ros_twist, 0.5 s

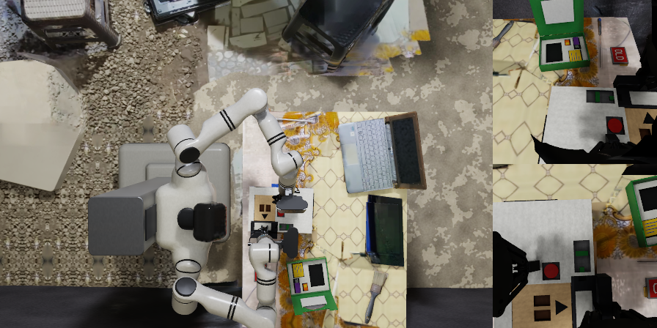R 247 -90 114, 0 0 -100, -3 -100 0, 22. L 320 15 107, 0 -51 -86, -100 0 0, 0. Camera 201 215 1998, -1 -3 -100, 100 0 -1

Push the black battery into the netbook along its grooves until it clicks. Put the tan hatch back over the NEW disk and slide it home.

right_twist: {linear: {x: 0.000, y: 0.015, z: 0.000}, angular: {x: 0.01, y: 0.00, z: 0.00}}
right_gripper: {position: 0.007}
left_twist: {linear: {x: -0.002, y: 0.012, z: 0.029}, angular: {x: 0.00, y: 0.00, z: 0.00}}
left_gripper: {position: 0.000}
